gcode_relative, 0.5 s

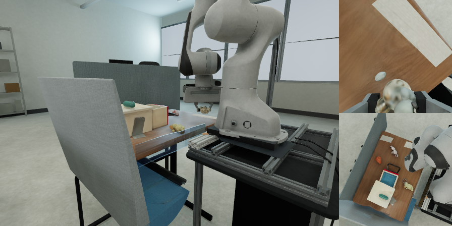R 229 -153 60, -9 6 -99, -64 -77 1, 40. Camera -238 576 229, 68 -70 -22, -72 -70 0

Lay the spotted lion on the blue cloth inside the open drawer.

G91 G1 X0.3 Y0.6 Z-0.2 A0.0 B0.0 C0.0 S37.7
